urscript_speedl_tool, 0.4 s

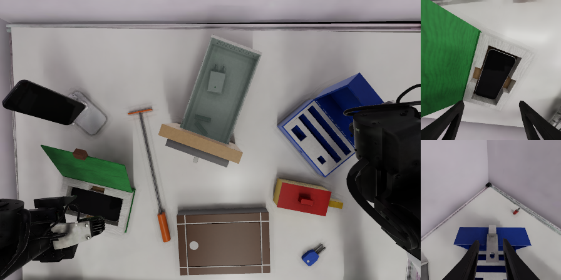R 318 404 11, 56 65 51, 67 0 -74, 40. L -334 495 -224, 9 100 0, 10 0 -99, 88. Camera 599, -2 100 -8, 100 2 0

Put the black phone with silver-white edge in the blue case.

speedl(in_tool([0.000, 0.000, 0.000, 0.00, 0.00, 0.00]), a=5) # right
rq_move(147) # right
speedl(in_tool([-0.007, 0.000, 0.021, -0.07, 0.24, 0.49]), a=5) # left
rq_move(17) # left
